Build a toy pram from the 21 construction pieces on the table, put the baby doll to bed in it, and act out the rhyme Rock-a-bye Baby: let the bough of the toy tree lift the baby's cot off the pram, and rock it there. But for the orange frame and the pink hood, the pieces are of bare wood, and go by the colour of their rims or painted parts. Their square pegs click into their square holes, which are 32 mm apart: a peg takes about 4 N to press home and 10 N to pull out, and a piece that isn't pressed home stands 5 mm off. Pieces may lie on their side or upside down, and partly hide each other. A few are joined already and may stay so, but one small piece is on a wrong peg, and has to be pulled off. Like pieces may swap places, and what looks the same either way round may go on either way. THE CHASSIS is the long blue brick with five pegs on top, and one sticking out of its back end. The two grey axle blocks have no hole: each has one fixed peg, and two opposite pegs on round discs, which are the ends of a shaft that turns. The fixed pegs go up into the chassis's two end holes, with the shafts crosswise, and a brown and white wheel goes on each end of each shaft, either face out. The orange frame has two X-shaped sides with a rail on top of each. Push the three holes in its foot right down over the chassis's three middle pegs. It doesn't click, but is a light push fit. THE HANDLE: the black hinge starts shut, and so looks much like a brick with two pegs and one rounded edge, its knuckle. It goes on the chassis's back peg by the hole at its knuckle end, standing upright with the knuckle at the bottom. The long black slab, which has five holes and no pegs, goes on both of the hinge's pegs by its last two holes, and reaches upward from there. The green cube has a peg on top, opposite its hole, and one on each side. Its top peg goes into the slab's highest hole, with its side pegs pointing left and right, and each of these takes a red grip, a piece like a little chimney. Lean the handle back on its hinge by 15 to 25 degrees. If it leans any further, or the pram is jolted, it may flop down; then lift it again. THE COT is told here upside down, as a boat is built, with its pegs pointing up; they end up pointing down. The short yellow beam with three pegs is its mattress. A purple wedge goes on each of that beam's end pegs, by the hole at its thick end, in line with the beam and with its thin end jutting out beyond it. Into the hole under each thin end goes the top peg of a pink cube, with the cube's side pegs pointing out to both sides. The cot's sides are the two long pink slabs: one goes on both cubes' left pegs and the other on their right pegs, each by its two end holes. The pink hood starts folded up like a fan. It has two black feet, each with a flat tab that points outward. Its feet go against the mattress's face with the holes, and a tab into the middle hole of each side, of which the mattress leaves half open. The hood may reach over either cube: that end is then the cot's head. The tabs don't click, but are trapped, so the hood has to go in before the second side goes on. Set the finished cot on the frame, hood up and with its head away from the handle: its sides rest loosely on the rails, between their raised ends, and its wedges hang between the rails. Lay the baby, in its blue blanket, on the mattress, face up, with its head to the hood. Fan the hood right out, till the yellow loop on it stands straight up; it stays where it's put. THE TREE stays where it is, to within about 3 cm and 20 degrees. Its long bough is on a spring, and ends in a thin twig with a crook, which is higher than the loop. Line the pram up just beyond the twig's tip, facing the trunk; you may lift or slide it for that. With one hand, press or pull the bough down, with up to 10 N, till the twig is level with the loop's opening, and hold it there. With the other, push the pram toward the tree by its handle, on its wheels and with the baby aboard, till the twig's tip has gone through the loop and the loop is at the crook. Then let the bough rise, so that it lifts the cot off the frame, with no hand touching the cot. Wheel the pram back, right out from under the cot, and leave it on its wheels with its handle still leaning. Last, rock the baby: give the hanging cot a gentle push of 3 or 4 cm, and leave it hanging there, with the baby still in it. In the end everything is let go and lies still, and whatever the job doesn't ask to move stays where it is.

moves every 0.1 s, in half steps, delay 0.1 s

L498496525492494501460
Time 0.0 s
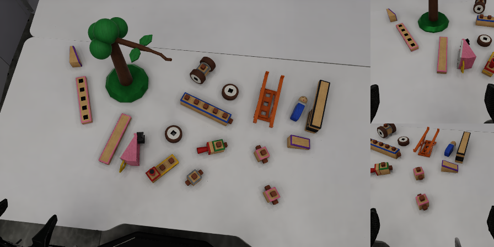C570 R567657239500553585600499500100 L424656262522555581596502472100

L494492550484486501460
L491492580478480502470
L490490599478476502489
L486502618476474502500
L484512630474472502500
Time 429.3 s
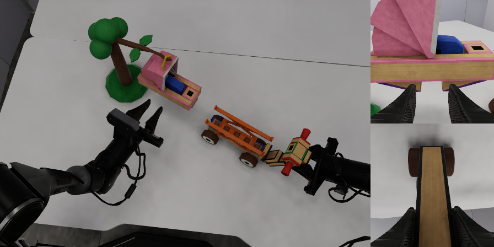C570 R568685294437566541446499416031 L483677328552515584585501447029

hold
R500502500498500498519
R500502500498500498519
R500500500498500500513
R496496501
R496496501
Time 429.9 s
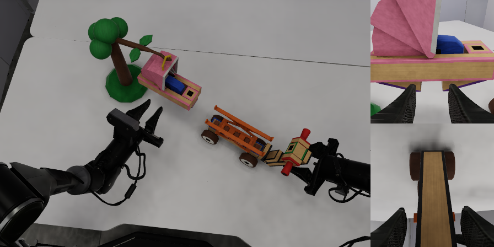C570 R568686294438567540445499417048 L483677328552515584585501447029

R496496501
R496496501
R516494487
R535494476
R553490467504500499500
R565486465505502495500
R575458462514512486500
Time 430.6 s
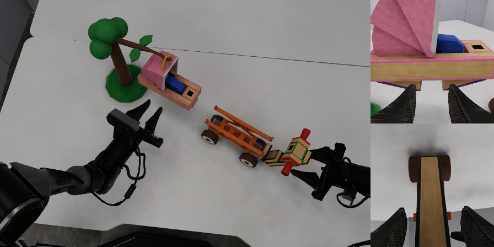C570 R573685290437566540444497417048 L483677328552515584585501447029

R583432460521520478500
R575414450529522463500
R561410438531518453500
R528428437525498443500
R505448442520480436500
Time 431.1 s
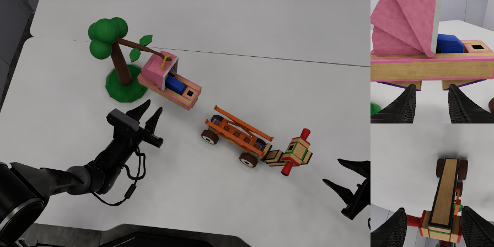C570 R587670281458570558437524426048 L483677328552515584585501447029

R486472452512462435500
R481488458506454436500
R480496465504448439500
R483498468504446439500
R487498472504446439500
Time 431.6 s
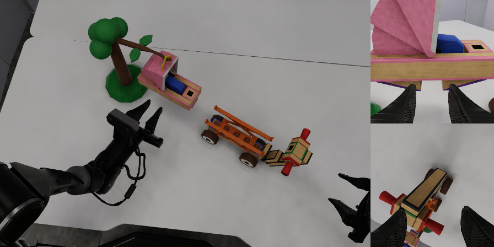C570 R583664272473579555474549417048 L483677328552515584585501447029

R490498475504444439500
R495496479504444439500
R497494480506444438500
R501490482506444438500
R503488483506442438500
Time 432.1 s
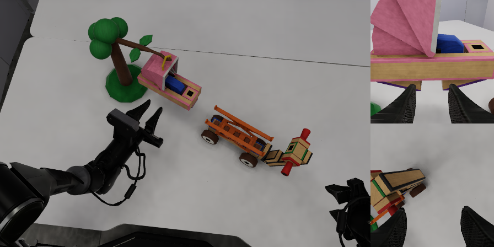C570 R579663266485586548528551418048 L483677328552515584585501447029

R506486487506442438500
R506482489508442438500
R509478492511444440500
R511476494511446442500
R512474498512450447500
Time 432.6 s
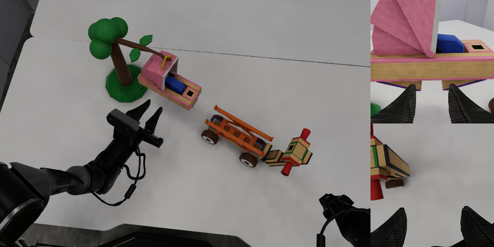C570 R578660262499588548573533441048 L483677328552515584585501447029

R510474500510456450500
R511474502511460456500
R511476502510466460500
R511478504510470464500
R509478505509472468500
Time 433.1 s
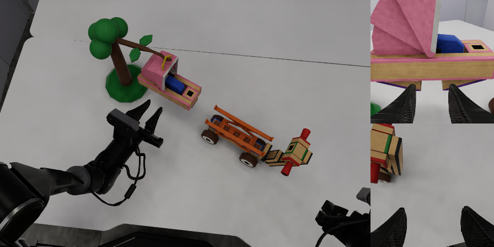C570 R579656261509584554593512466048 L483677328552515584585501447029

R509482507508482476500
R507486507506490487500
R506490509507496491500
R506492509507496495500
R506490509507498495500
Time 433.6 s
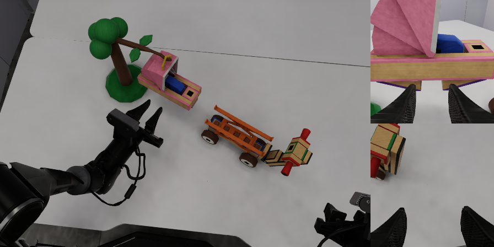C570 R579655260512582556597502475048 L483677328552515584585501447029

R506492509506498497500
R503494508
R501496506
R501496504
hold
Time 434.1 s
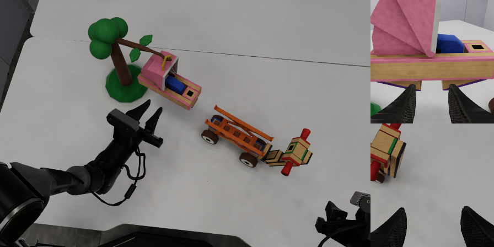C570 R580654261513581558597501477048 L483677328552515584585501447029

hold
hold
L508500515
L517502528500502500500
L523500543
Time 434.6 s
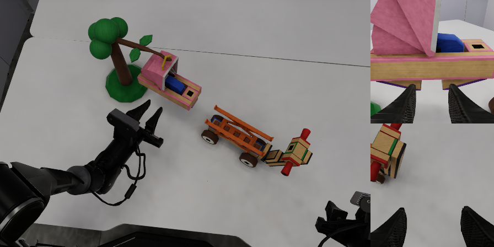C570 R580654261513580558597501476048 L483678329552515584585501447029

L528498550
L528500546
L525504541
L524504535
L521502531
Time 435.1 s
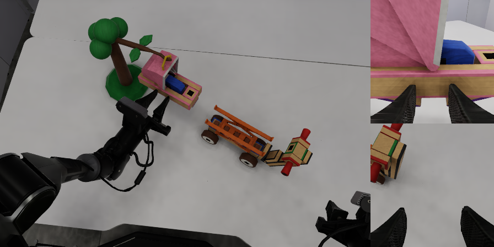C570 R580653261513580558597501476048 L488679337552515584585500447029

L517498528
L511498518
L509496517
L511496518
L514494522
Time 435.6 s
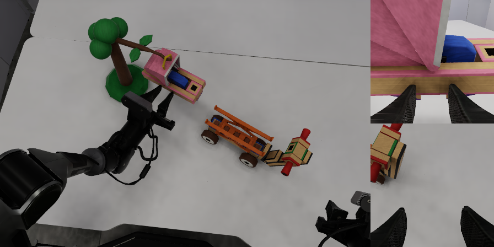C570 R580653261513580558597501476048 L490680340552515584585500447029

L514494522
L511494518
L508494513
L506494509
L503494508
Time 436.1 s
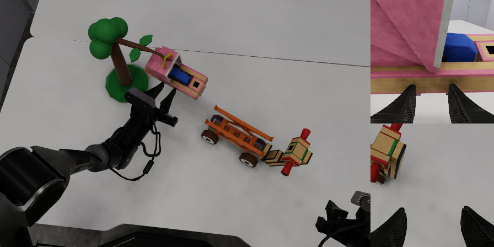C570 R580653261513580558597501476048 L491680342552516584585499447029

L503494508
L503494506
L503496504
L501496504
L500496502
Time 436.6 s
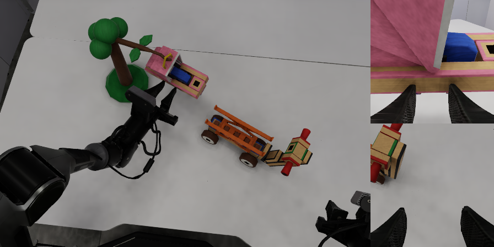C570 R580653261513580558597501476048 L492680343552516584585500447029

L500496502
hold
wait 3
L462496437
L425492376
L409492350
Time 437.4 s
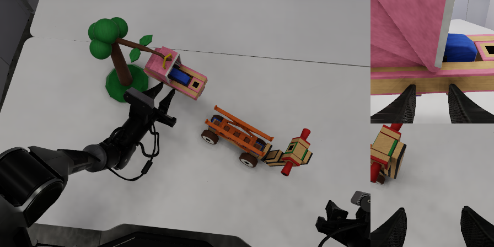C570 R580653261513580558597501476048 L489680339553516583585501447029

L415492360
L444492416
L469494458
L488494486
L492498491
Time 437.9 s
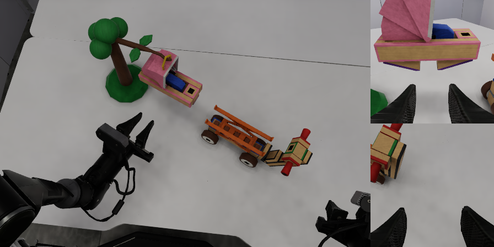C570 R580653261513580558597501476048 L478678319554515583584502446029

L492500491
L493502495
L495500497
hold
hold
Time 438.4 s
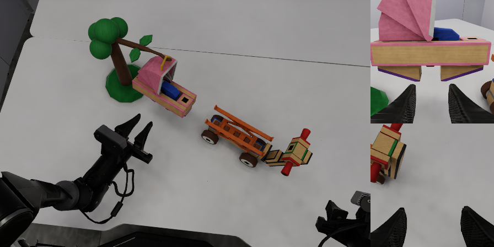C570 R580653261513580558597501476048 L477678318553515583584501446029

hold
hold
hold
hold
hold
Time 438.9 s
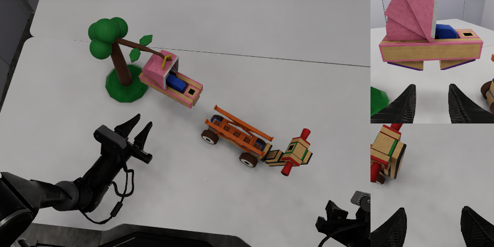C570 R580653261513580558597501476048 L477678318553515584584501446029

hold
L485476508496496501500
L471450519494492499500
L451428522491488497500
L439418522490486500500
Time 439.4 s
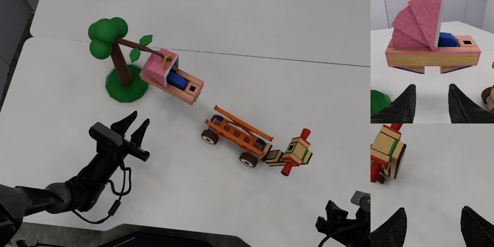C570 R580653261513580558597501476048 L474672319551515585586498448029

L427406510490486500500
L415398499488486502500
L402408481485484506500
L393418466480482511500
L389452453470480517500
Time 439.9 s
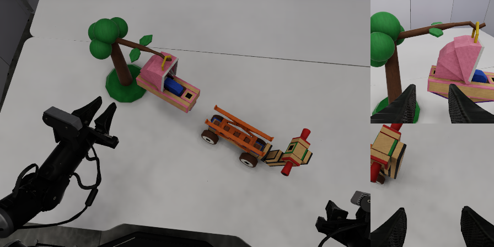C570 R580653261513580558597501476048 L456652319541520589591493460029

L388478445461478520500
L393512436449476522500
L394530432441474526500
L397540427439472526500
L403538424439472524500
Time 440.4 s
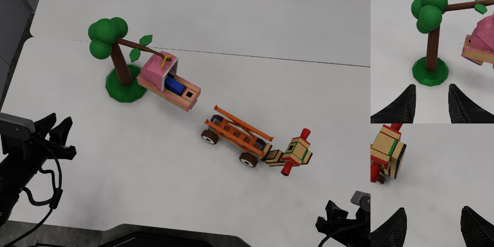C570 R580653261513580558597501476048 L434649307523550584597495477029

L421530424446476517500
L433524426452478514500
L444516430459480511500
L451510435463482510500
L465502457475488508500
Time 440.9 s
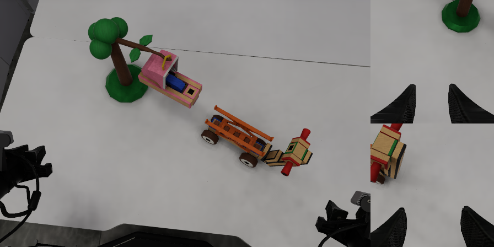C570 R580653261513580558597501476048 L421655292505577564600499493029

L478498477487494506500
L489496492494498503500
L492494499
L494492499
L496492501
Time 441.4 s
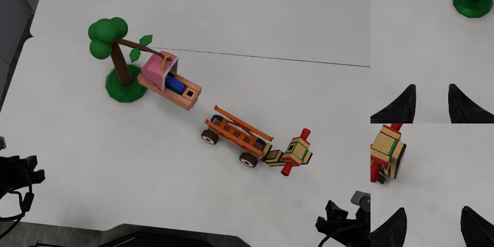C570 R580653261513580558597501476048 L417656288501582558600500498029

L498494500
hold
hold
hold
hold
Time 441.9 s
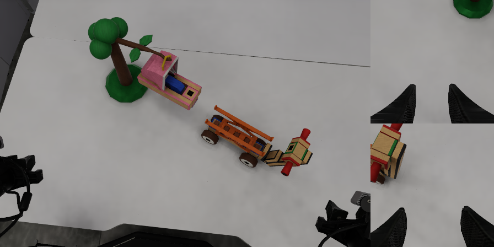C570 R580653261513580558597501476048 L417655288501581558600501497029

hold
hold
hold
hold
hold
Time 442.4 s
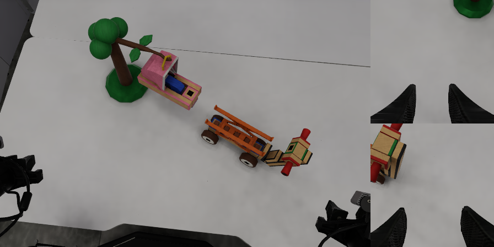C570 R580653261513580558597501476048 L417655288501582558600501497029

hold
hold
hold
hold
hold
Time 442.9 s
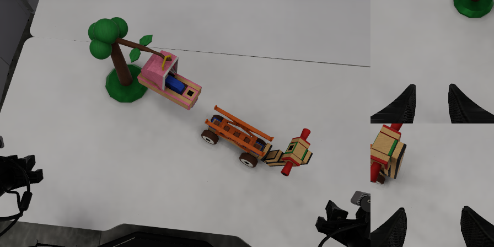C570 R580653261513580558597501476048 L417655288501582558600501497029

done
